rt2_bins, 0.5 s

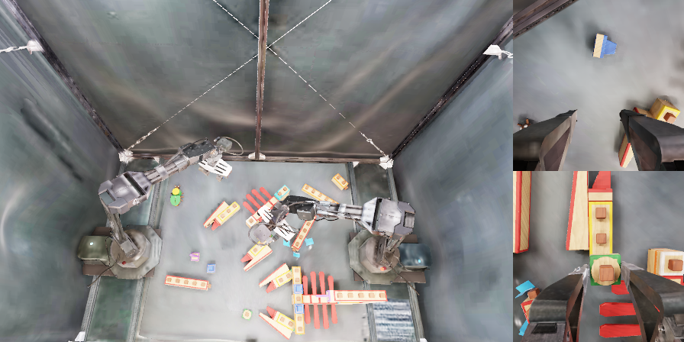R 57 -44 91, -27 27 -92, 71 71 0, 30. L 290 176 108, 0 0 -100, -44 -90 0, 46. Camera -220 17 1235, 43 -1 -90, 2 -100 2

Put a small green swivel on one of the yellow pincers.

0 127 129 119 128 128 128 255 128 128 128 128 128 128 78
